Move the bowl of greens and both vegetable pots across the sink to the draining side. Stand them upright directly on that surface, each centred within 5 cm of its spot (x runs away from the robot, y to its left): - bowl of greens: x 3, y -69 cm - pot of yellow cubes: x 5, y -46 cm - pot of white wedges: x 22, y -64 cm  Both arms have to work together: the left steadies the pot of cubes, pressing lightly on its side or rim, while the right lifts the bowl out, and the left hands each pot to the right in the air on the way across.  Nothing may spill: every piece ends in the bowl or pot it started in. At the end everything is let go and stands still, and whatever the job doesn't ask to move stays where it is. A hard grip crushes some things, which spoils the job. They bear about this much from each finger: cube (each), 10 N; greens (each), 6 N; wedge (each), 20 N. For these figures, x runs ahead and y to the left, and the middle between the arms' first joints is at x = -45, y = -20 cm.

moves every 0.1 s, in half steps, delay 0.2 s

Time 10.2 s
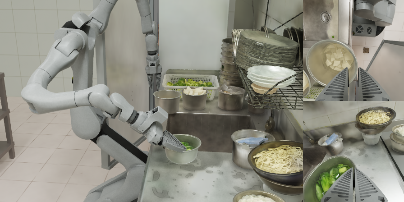C520 R534672572580560507495519402002e388628589 L509679789507599514400507504027e477521742

R440556416500512502498
R457566436500508502498
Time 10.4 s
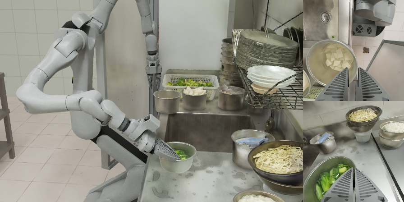C520 R528675563580560504490519402002e384628591 L509679789508599514400507504027e477521742

R475566458
R482564468
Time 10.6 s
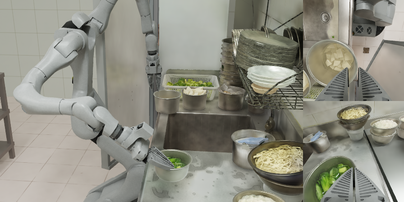C520 R521681553580560500485520403002e381629592 L509679789508599514400507504027e477521742

R492544481
R499526488
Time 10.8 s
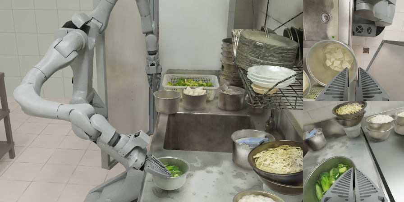C520 R519688549580560499484520403002e380629593 L509679789508599514400507504027e477521742

R502512496498498500522
R498510498498498502522
